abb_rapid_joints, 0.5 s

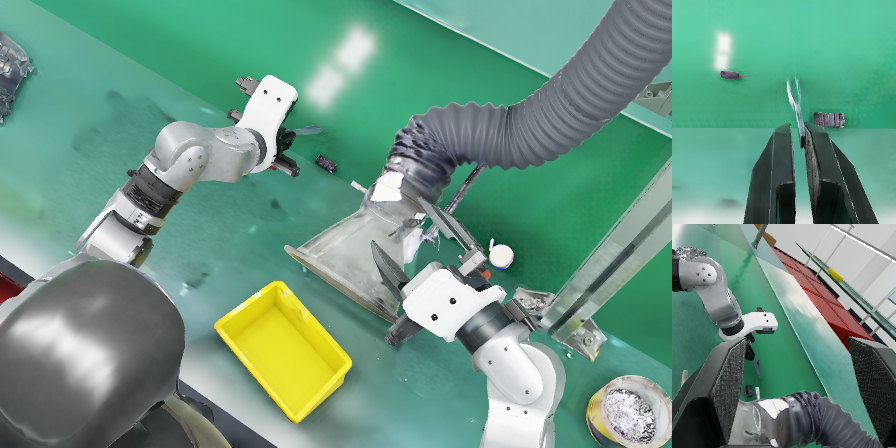R joints -42 -89 20 -7 71 -14 47, 291 -102 344, 37 93 -2, 79 -30 53, 56. L joints -60 25 -4 20 -50 68 31, 442 148 98, 72 1 -69, 2 -100 0, 5. Camera 14 -213 964, 36 24 -90, 55 -83 0
T_ROB_R: MoveAbsJ [-42.5,-88.6,20.4,-7.2,71.4,-14.1,47.4], vmax, fine, tool0;
T_ROB_R: g_MoveTo 55.9;
T_ROB_L: MoveAbsJ [-59.9,24.7,-4.5,20.4,-49.9,68.3,30.9], vmax, fine, tool0;
T_ROB_L: g_MoveTo 5.2;

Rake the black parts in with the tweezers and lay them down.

T_ROB_R: g_MoveTo 55.8;
T_ROB_L: MoveAbsJ [-68.7,30.1,-1.9,38.1,-26.3,65.1,2.6], vmax, fine, tool0;
T_ROB_L: g_MoveTo 0.0;
